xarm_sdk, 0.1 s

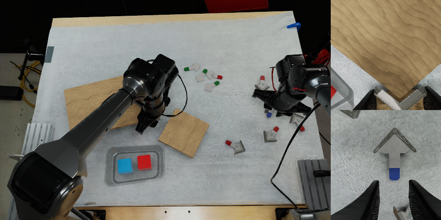R 313 -260 47, 1 0 -100, -39 -92 -1, 29. L 290 91 83, 1 0 -100, 87 -50 1, 44. Camera 18 48 837, 36 2 -93, -1 -100 -2
right.set_servo_cartesian([312.7, -259.9, 47.3, -179.6, -0.2, -22.7])
right.set_gripper_position(246)
left.set_servo_cartesian([289.9, 90.9, 82.7, 179.5, -0.1, 60.3])
left.set_gripper_position(376)

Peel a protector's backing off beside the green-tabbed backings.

right.set_servo_cartesian([310.8, -260.9, 24.4, -179.6, -0.4, -23.0])
right.set_gripper_position(248)
left.set_servo_cartesian([294.2, 98.2, 81.7, 179.6, -0.3, 60.4])
left.set_gripper_position(0)
